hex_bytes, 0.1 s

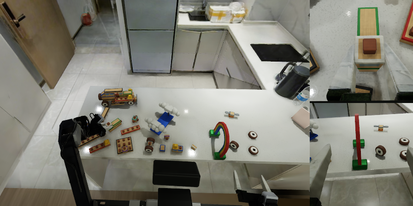R 401 721 200, 11 2 99, 99 2 -11, 99. L -298 897 556, 62 50 61, 71 -1 -71, 31. Camera 957, 0 77 64, 100 -1 0

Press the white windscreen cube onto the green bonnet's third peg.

8008008008008008000007B580F8167F37E47E7FFF
